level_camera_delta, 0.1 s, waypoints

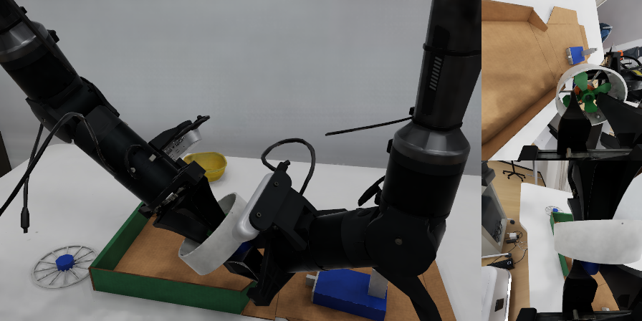R -1 334 400, -70 52 50, 43 -26 87, 34. L -38 300 407, 72 68 -12, 55 -68 -48, 42. Camera 435, 0 45 89, 100 0 0

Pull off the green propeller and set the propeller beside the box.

R499499500501500500466 L499501501500501500458
